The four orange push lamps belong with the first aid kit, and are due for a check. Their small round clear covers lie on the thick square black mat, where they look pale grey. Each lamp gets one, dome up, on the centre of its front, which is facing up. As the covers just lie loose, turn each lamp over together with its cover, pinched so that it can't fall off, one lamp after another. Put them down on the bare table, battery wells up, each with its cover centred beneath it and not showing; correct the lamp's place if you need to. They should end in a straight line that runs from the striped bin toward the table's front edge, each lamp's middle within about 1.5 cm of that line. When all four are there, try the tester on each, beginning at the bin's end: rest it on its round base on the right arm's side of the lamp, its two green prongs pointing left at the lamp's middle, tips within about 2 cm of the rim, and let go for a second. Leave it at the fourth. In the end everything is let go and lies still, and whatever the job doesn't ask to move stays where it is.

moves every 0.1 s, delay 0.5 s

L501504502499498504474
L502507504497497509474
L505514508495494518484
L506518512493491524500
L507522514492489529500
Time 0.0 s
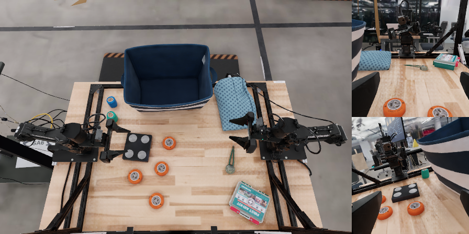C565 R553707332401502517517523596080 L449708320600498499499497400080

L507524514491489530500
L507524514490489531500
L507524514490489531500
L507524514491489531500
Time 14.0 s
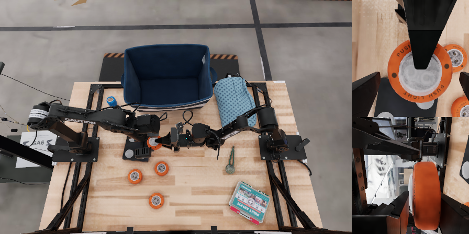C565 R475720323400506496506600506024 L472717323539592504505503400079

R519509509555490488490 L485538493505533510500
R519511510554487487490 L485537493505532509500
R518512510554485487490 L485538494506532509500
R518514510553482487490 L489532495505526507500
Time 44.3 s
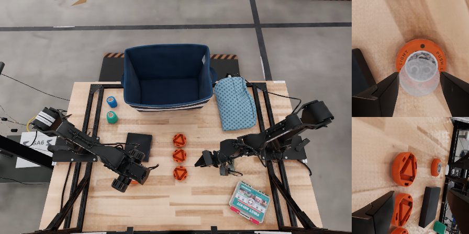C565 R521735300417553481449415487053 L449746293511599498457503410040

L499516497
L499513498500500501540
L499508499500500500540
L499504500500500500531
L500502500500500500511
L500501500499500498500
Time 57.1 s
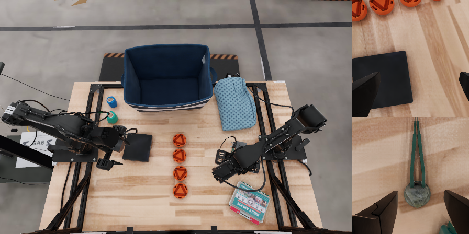C565 R562739304508598518597497474047 L445715308550586488475502403079

R501521505
R502529508
R502529506
R501526504
R500518502
R500511501
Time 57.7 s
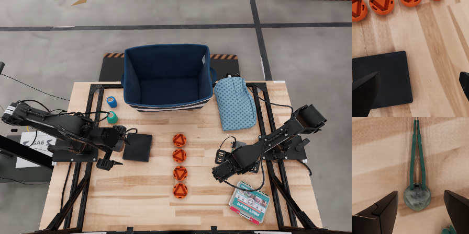C565 R563742305508598518597497474047 L445715308550586488475502403079

R500504501500499500467
R500501500500499500467
R500500501500500500479
R500500501501500500491
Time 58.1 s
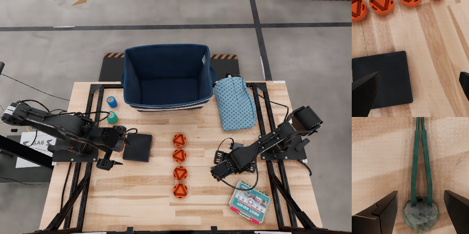C565 R563753307508598518597497474047 L445715308550586488475502403079

R500500500501500500491
R500500500500500500491
hold
R500499500
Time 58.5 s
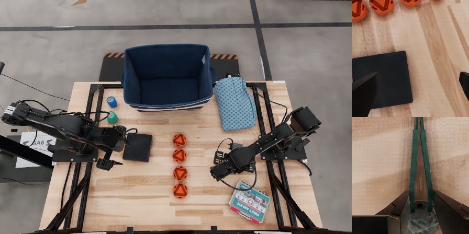C565 R563755307508598518597496475024 L445715308550586488475502403079

R500492500
R501486500
R497481503500496500490
R495480505500491500490
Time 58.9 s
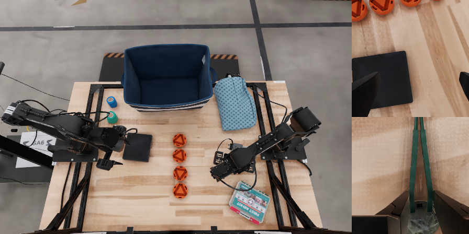C565 R563755307508598518597497475024 L445715308550586488475502403079

R489486510500480500490
R485493515500473501490
R482497518500468500490
R481499519500466500490
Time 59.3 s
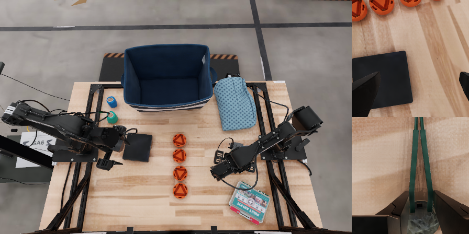C565 R563751307508598518597497475024 L445715308550586488475502403079

R482500519500466500490
R482500519500465500490
R482500519500466499490
R482500519499466500490
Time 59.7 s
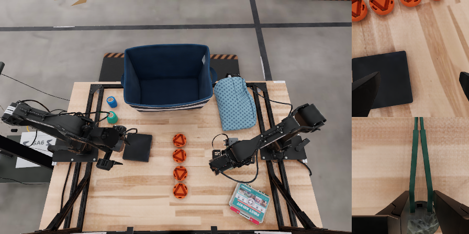C565 R559747312503598519600496504024 L445715308550586488475501403079

R482500518499466500490
R481500519500465500490
R481499518500465500490
R482499519500466500490
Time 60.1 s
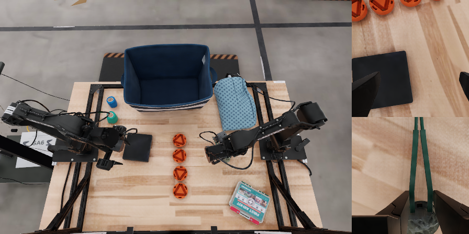C565 R551747320495598517587496550024 L445715308550586488475501403079

R482501518500467500490
R483501518500467500490
R487508512499475500490
R490513508499482500490
